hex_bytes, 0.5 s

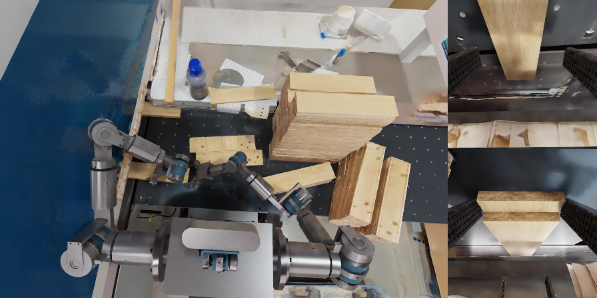R -200 1231 299, -68 73 6, -9 0 -100, 89. L -371 1146 306, -60 80 8, -14 0 -99, 91. Camera 1241, 1 94 35, 100 -1 0

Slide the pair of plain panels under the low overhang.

78F75D8767BA7FC7AA031800800800800800800000
